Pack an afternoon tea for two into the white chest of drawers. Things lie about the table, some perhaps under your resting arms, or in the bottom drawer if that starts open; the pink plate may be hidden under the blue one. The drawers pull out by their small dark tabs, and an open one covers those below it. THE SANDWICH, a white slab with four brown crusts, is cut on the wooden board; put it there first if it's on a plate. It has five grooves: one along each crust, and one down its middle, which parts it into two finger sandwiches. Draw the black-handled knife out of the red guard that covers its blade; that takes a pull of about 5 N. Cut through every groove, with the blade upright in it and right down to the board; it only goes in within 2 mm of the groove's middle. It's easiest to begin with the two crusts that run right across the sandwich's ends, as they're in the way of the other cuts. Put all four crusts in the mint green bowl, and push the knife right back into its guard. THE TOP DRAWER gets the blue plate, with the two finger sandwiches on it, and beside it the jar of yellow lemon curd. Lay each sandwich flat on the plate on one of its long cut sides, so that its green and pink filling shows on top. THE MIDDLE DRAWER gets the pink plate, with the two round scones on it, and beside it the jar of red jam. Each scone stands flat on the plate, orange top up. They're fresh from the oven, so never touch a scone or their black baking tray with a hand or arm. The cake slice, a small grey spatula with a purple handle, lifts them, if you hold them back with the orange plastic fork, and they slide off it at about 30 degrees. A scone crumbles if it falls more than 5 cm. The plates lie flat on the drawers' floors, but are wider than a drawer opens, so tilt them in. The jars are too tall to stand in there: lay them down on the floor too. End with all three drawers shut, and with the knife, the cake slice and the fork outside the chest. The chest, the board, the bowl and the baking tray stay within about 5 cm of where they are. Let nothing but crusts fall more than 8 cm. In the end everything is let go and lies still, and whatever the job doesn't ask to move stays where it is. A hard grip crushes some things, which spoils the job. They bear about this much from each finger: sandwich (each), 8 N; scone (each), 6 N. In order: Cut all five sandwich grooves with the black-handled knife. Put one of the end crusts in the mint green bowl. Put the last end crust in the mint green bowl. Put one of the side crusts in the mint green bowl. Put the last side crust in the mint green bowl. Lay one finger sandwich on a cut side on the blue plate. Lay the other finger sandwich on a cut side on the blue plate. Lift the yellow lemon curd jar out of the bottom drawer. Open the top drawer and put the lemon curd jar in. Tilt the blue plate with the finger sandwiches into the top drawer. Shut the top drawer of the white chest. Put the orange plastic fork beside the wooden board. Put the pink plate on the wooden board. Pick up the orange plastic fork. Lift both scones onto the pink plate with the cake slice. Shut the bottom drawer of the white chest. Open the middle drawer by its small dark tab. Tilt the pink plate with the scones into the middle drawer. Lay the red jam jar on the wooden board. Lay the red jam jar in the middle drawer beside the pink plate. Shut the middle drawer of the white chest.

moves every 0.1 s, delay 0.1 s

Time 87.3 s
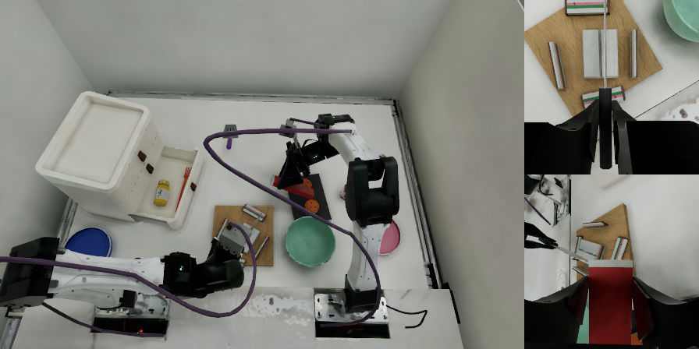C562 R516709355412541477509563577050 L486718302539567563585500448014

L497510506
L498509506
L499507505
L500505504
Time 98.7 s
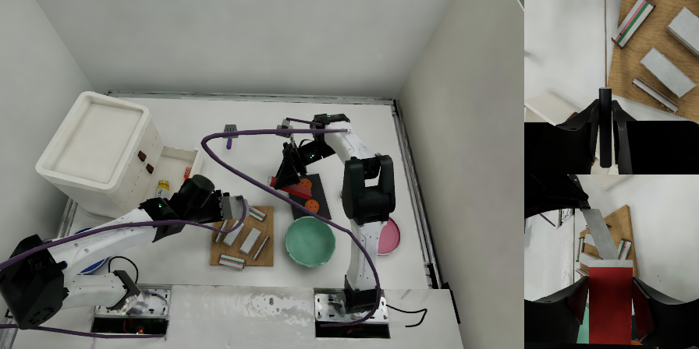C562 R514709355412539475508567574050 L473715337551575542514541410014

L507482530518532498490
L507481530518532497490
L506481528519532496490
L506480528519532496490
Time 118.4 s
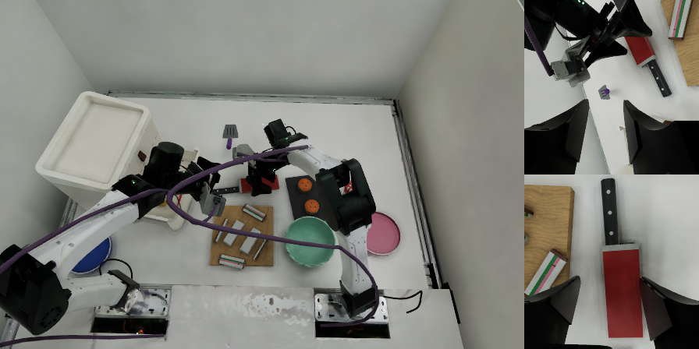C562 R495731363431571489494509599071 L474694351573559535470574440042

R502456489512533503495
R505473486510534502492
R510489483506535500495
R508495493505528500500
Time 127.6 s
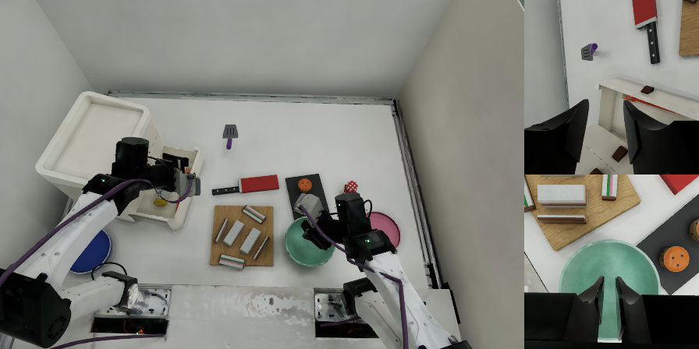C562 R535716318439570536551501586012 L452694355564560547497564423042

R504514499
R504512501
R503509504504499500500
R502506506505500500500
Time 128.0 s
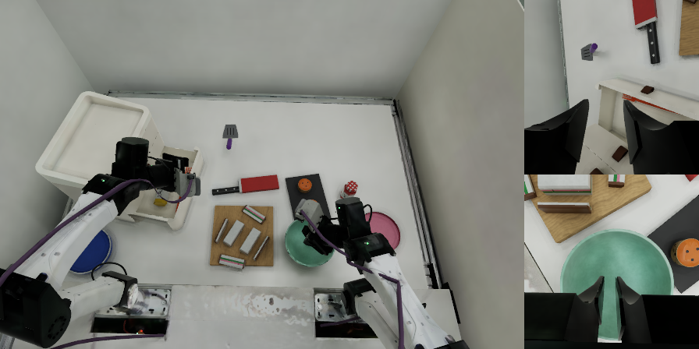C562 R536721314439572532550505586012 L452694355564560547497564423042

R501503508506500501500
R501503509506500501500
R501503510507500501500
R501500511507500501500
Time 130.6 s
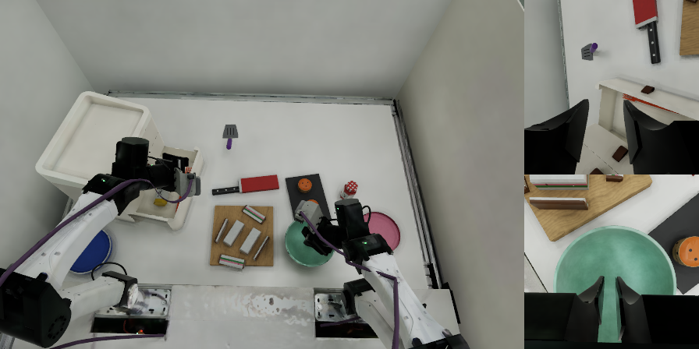C562 R536722315440574530551505586013 L452694356564560548497564423042

R477468534488508483518
R475480533491508484510
R477491528493507485507
R485496522495507487500
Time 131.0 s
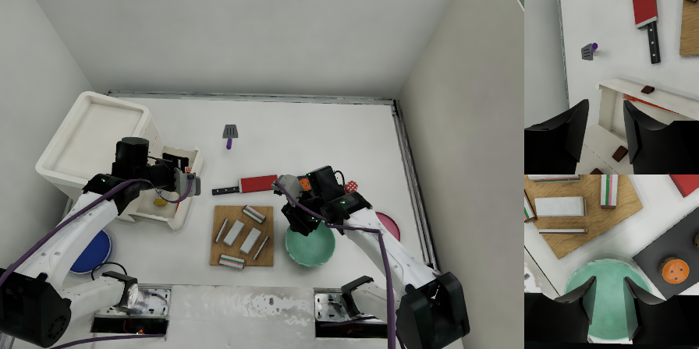C562 R526714325451585520552511584031 L452694356564560548497564423042

R481500522496507487508
R476503521498506486508
R470506522497505485506
R466509522498505485508
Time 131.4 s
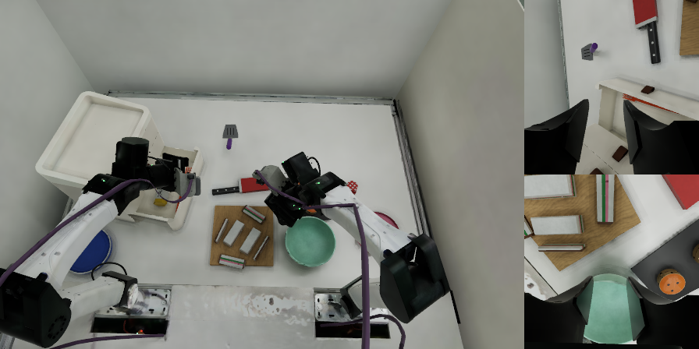C562 R518715331460590515555511583039 L452694356564560548497564423042

R469509520500505486508
R472507517501505487506
R477504515502505488500
R483505512502504490500
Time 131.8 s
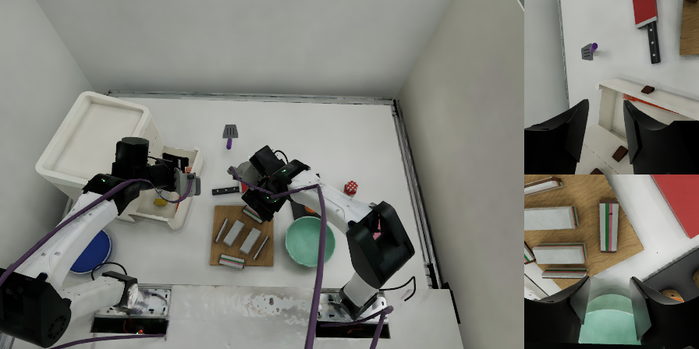C562 R508719335469594511555508583047 L452694356564560548497564423042

R488506510503504492500
R492507507503503494500
R493506506503502495500
R492504508503502496500
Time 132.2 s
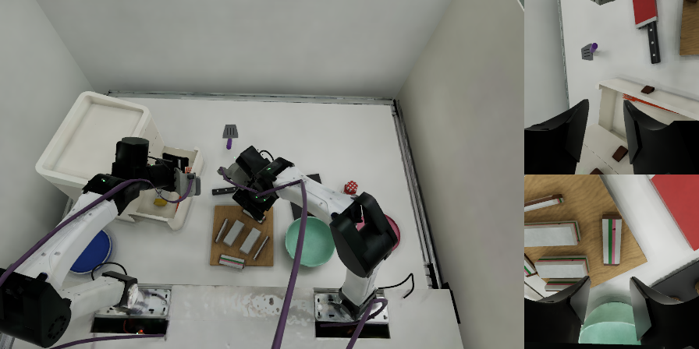C562 R502722336475596510556506582047 L452694356564560548497564423042

R490502510504502496500
R489502510504501497500
R489502510505501497500
R491502509504501497500
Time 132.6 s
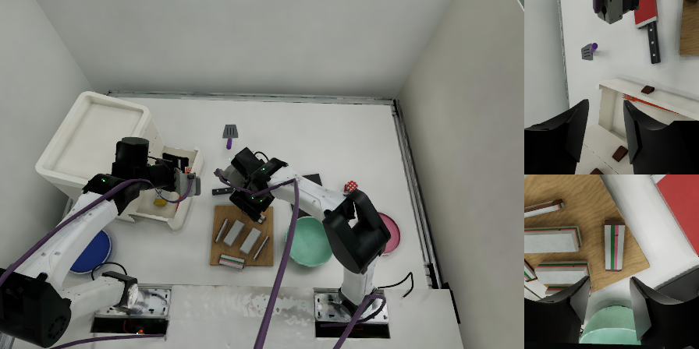C562 R501724336476597509556506582047 L452694356564560548497564423042

R492499510505502498500
R493497511505502498500
R495496510505502498500
R495496510505502499500
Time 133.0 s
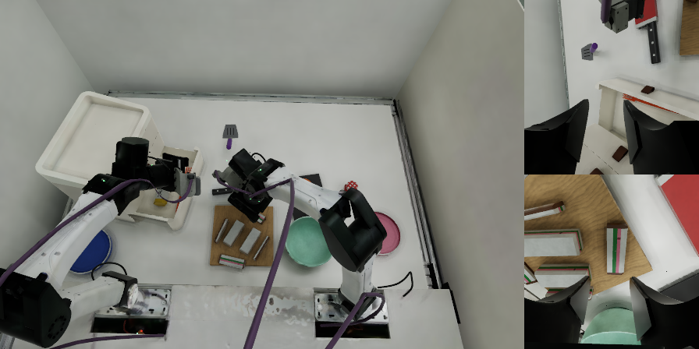C562 R500726336477597509556506583047 L452694356564560548497564423042

R495496509505502498500
R496497509505502498500
R496497508504501499500
R498498506503501499500
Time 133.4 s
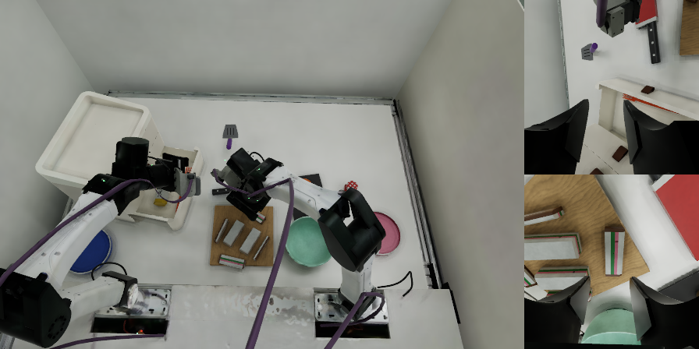C562 R499725337478597511556503582047 L452694356564560548497564423042

R500500504
R500500502
hold
hold
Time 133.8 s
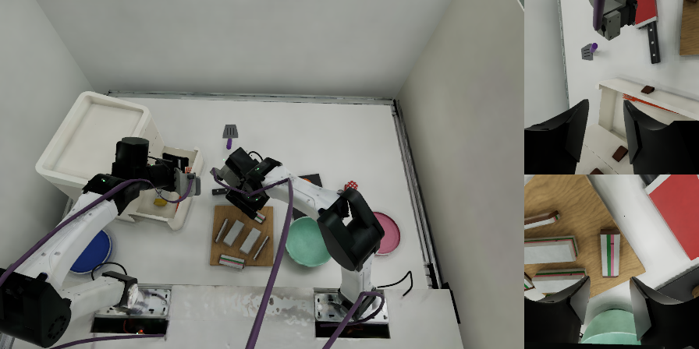C562 R499725339479597513557501582047 L452694356564560548497564423042

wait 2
R497510501500499501500
R495518503501499502500
R494523503
R496526501501498501500
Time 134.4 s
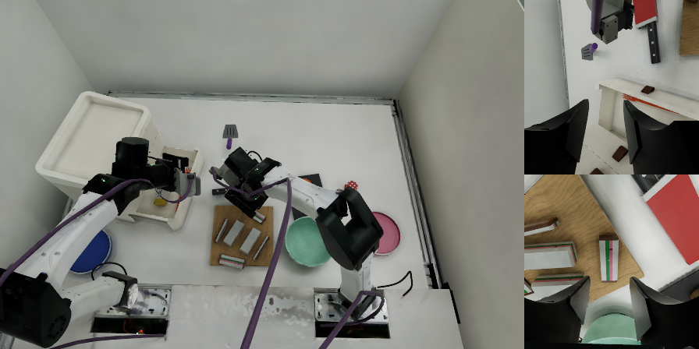C562 R497726340478596515557500582047 L452694356564560548497564423042

R498524499
R500519498
R502516497
R504515495
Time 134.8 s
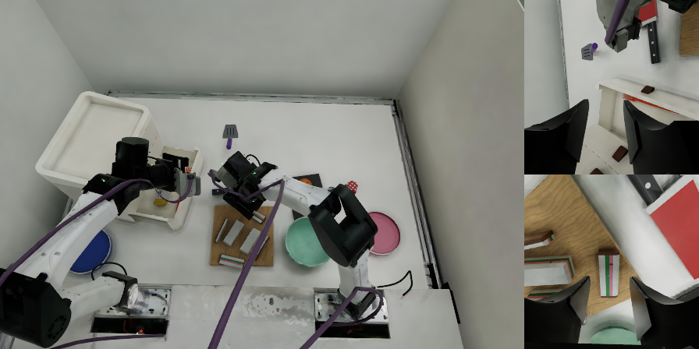C562 R495731341476596516557500582047 L452694356564560548497564423042

R506516494497499498500
R506517493497499497500
R507518493496499497500
R506514493497499497500
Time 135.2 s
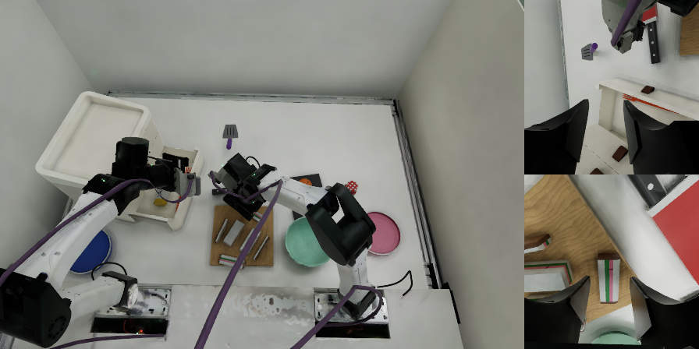C562 R495734341476596516557500582047 L452694356564560548497564423042

R506510493497499498500
R506508493498499498500
R506507494
R506507494
R506507494498499498500
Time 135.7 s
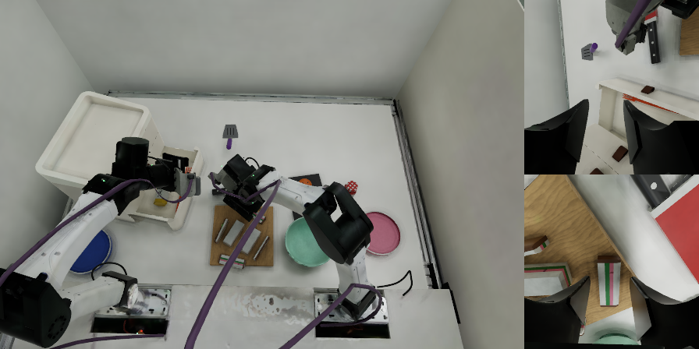C562 R495735341477596515557500582047 L452694356564560548497564423042

R506507494498499498500
R504505495
R502503497
R501501499
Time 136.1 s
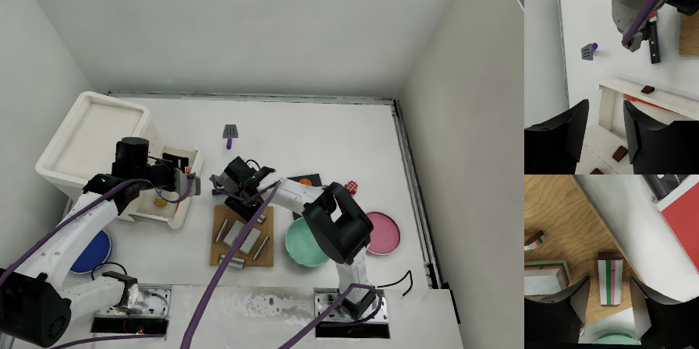C562 R497737340478597514557501582047 L452694356564560548497564423042

hold
R500501499499499500495
R500501499499499500495
R501501499500499500495
R501501500500500500495
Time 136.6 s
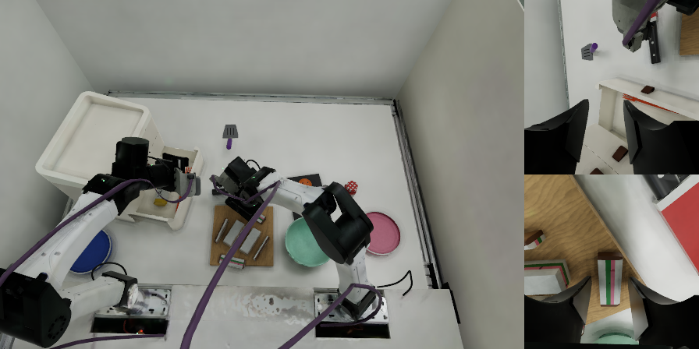C562 R497737340479597514556500583043 L452694356564560548497564423042

R501501500500500500495
R501500500500500500495
R501501499499500500495
R501501499499500500495
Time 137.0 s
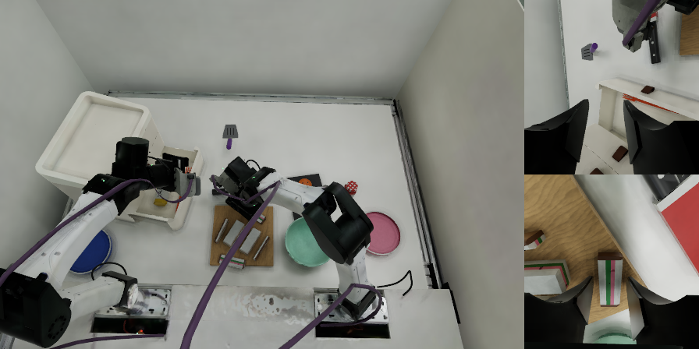C562 R497737340478597514556500583038 L452694356564560548497564423042

R501501499499500500495
R501500499499500500495
R501500499499500500495
R501500499499500500495
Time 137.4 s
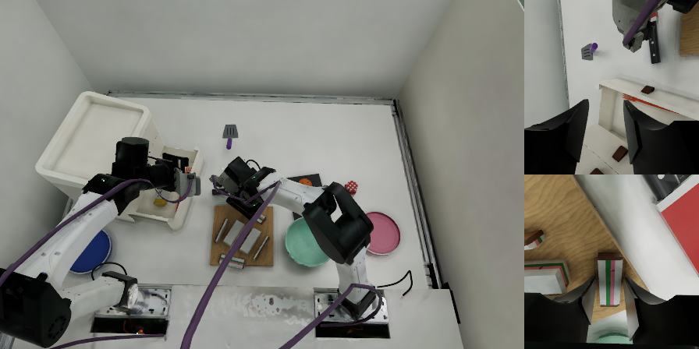C562 R497737340478597514556500583031 L452694356564560548497564423042

R501500499499500500495
R501501499499500500495
R501500499499500500495
R501500499499501500495
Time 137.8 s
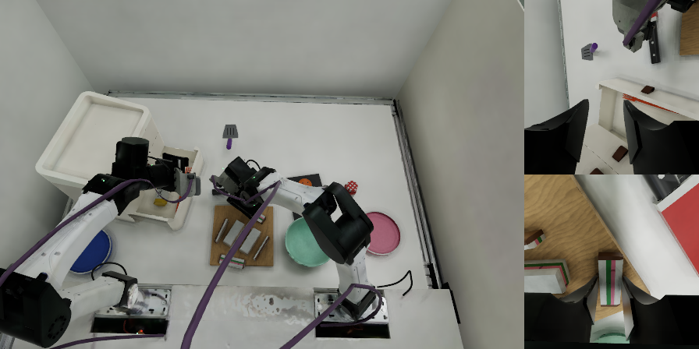C562 R497737340478597514556500583026 L452694356564560548497564423042

hold
hold
R500500499499500500508
hold
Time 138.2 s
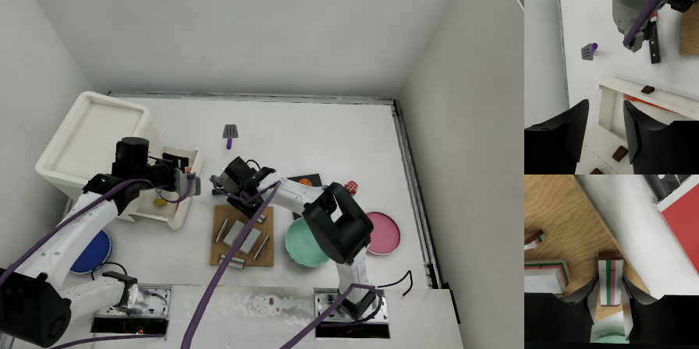C562 R497737340478597514556500583026 L452694356564560548497564423042

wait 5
R503481496
R506461493498500498500
R506448495499500499500
R503435501503500502500
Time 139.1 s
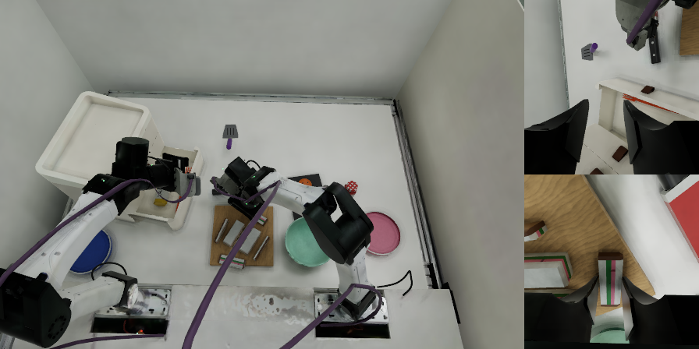C562 R498736337481598509555503583026 L452694356564560548497564423042

R511436504507499505500
R523442499508498506500
R526455499508498505500
R535466494506498502500
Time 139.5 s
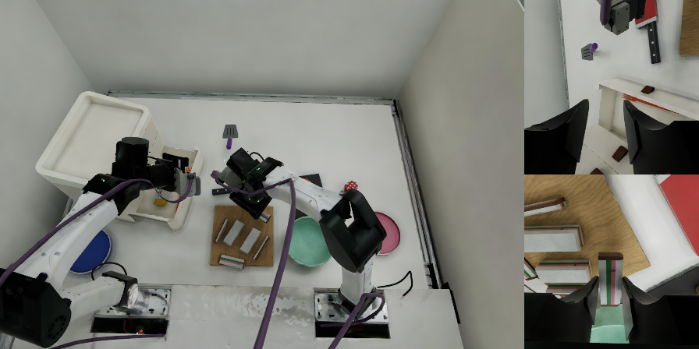C562 R501722335479597509555504584026 L452694356564560548497564423042

R537473491505498501500
R538477489505497501500
R540475487506497501500
R539473487507497502500
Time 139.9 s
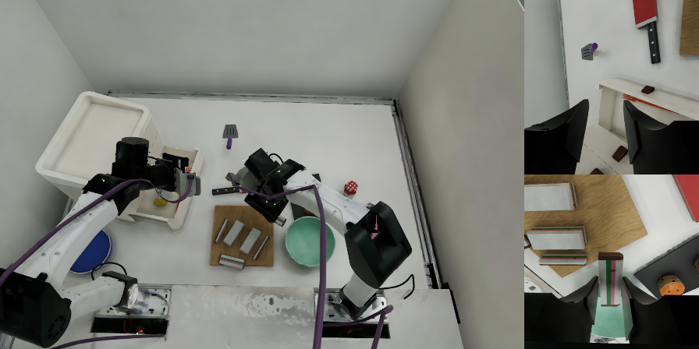C562 R513718331479597509554504584026 L452694356564560548497564423042

R536475487506497502500
R537482485506497502500
R538489483507497503500
R534494484507497502500
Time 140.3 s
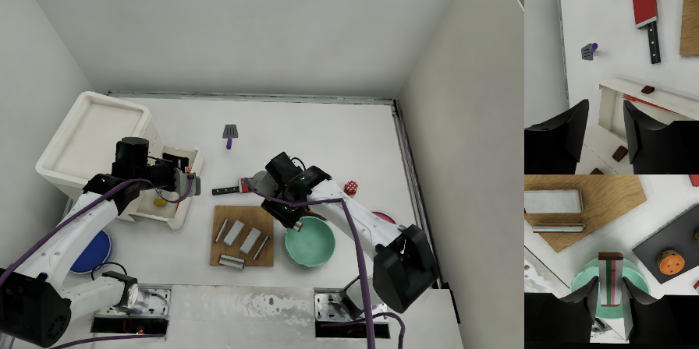C562 R522713326478597510553503585026 L452694356564560548497564423042

R530502487508497503500
R524508493509497504500
R520513496509498503500
R512513501508498503500
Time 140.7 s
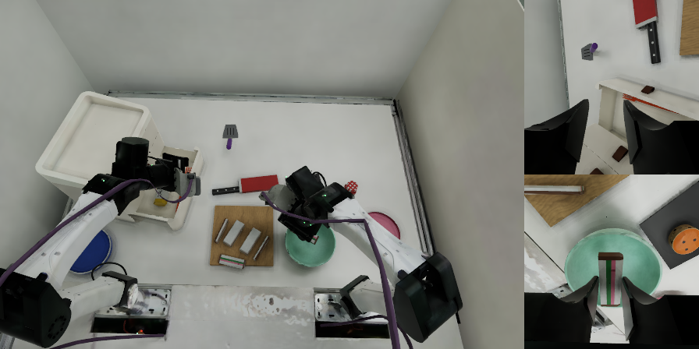C562 R534717317478597509552504586026 L452694356564560548497564423042

R503509508508498503500
R500508510508499502500
R500507510507500502500
R500506510507500502500
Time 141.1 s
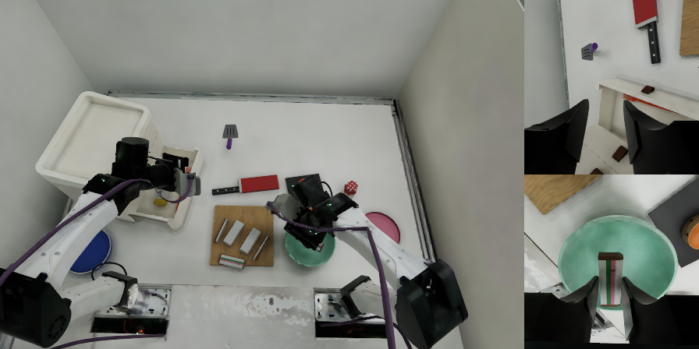C562 R537721314478597508551504586026 L452694356564560548497564423042

R500504511506500501500
R500504511506500501500
R500504511506501501500
R501506509505501501500
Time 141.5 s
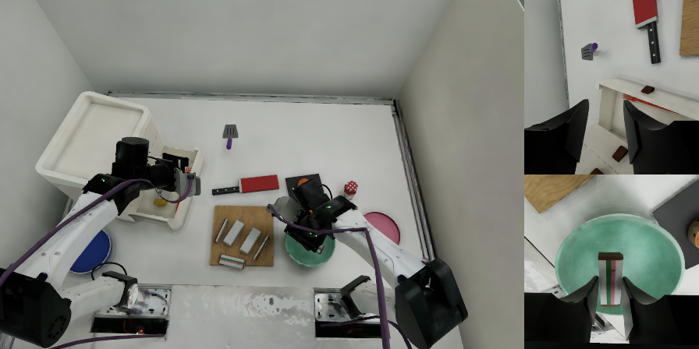C562 R538724313478597508551505586026 L452694356564560548497564423042

R501504509505501501500
R500501511506501501500
R499498512506500501500
R498497512506500501500
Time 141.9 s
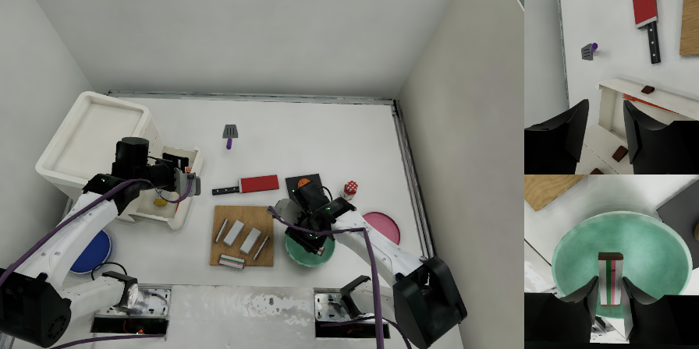C562 R539726312479598507551505586026 L452694356564560548497564423042

R499497512506500501500
R499497512506500501500
R499497511506500501500
R499497509505500501500
R500497506504500500500
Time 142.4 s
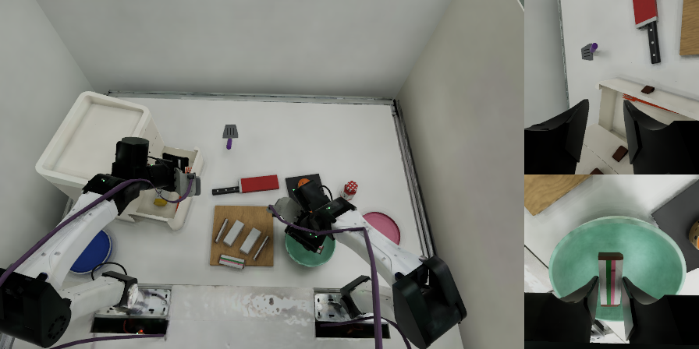C562 R538726313478597508551504586026 L452694356564560548497564423042

R501498504503500500500
R502498502
R502499501
hold
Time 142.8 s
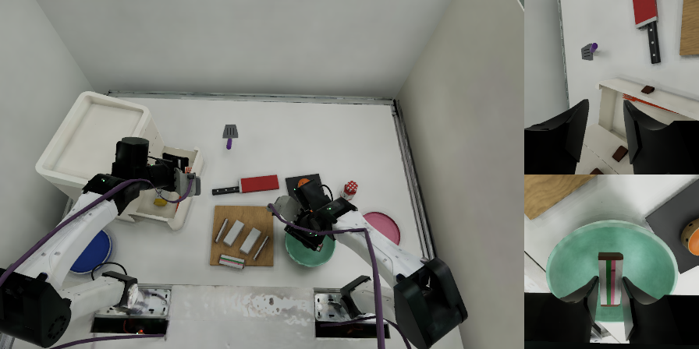C562 R538726315477597511550502586026 L452694356564560548497564423042

R501501499
R501501498
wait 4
R500500499500500500524
R500500499500500500524
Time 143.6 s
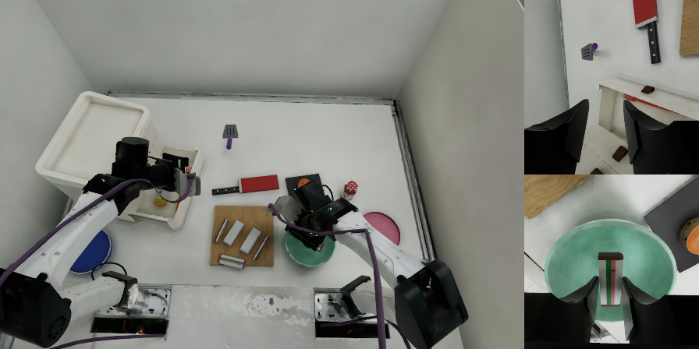C562 R538726315478597512551501586028 L452694356564560548497564423042

R500500499500500500519
hold
hold
hold
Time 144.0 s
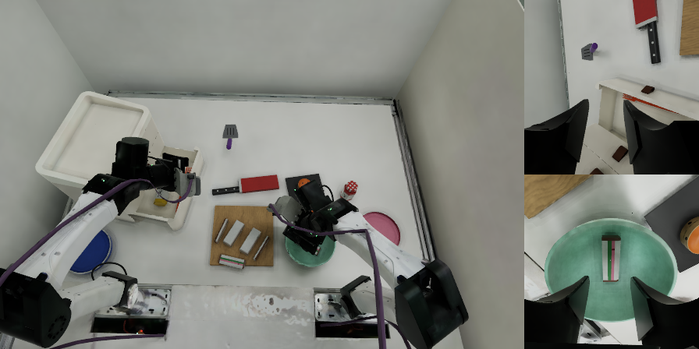C562 R538726315478597512551501586049 L452694356564560548497564423042

hold
R500481495498501499500
R500463490497502498500
R486459491498501498500
R470464495500499500500
R459478493499498499500
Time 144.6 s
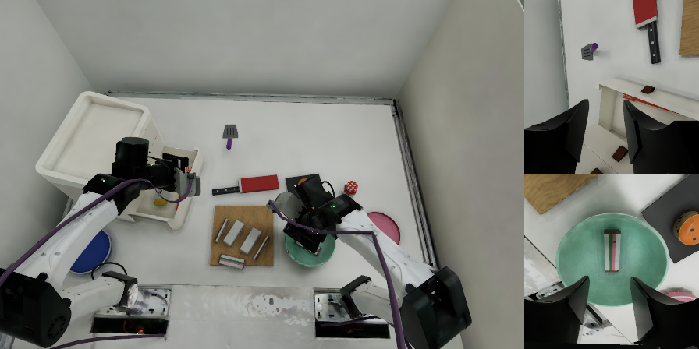C562 R536717315477597513550500586049 L452694356564560548497564423042

R471490493497500498500
R469494495498500499500
R466495496499500500500
R455494495501497501500
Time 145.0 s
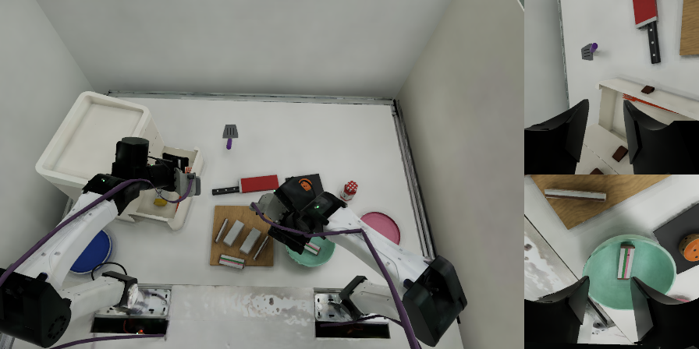C562 R527714312477597511546501589049 L452694356564560548497564423042

R461495497
R459498499501498502495
R457500499502498502495
R448503498502496502500
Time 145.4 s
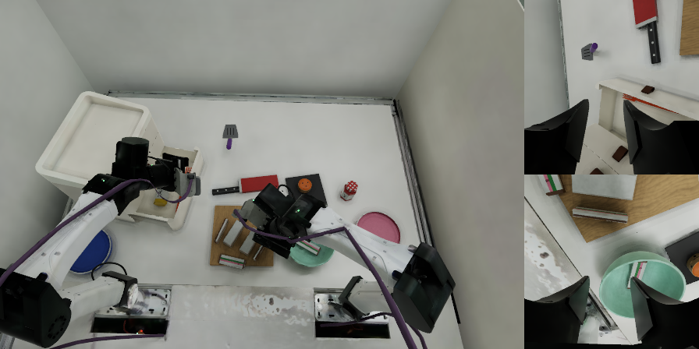C562 R517715309478597508541502591047 L452694356564560548497564423042

R458502499502497503500
R458503499502498503500
R456503498502498503500
R448504495502496503500
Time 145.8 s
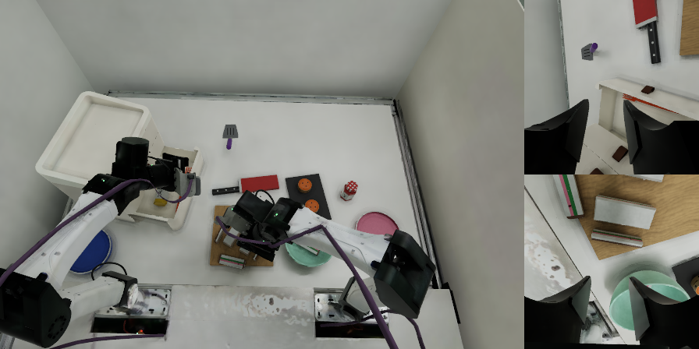C562 R507717307478597507536502593045 L452694356564560548497564423042

R443505494502494503500
R447503495502495503500
R450500497502496504500
R456499497502497504500
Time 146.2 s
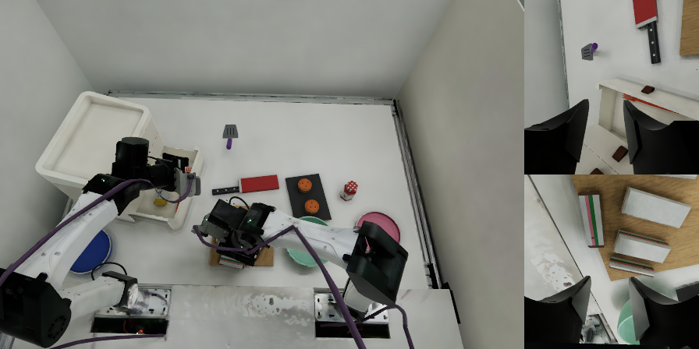C562 R493719304477597505528502596045 L452694356564560548497564423042

R465503497501498503495
R472507497501499502495
R477508498
R479508499501500502500
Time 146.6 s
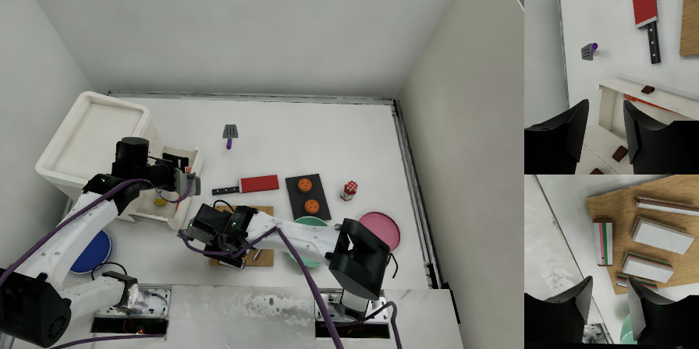C562 R486721303476597504525502597040 L452694356564560548497564423042

R479505499501499502500
R478504500502499503500
R478504499502499503500
R479504499
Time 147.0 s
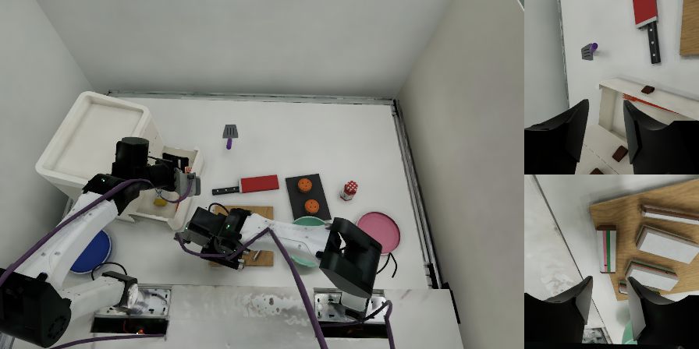C562 R483724302477597504524502597040 L452694356564560548497564423042

R481503499
R483501501
R485500501
R486499501
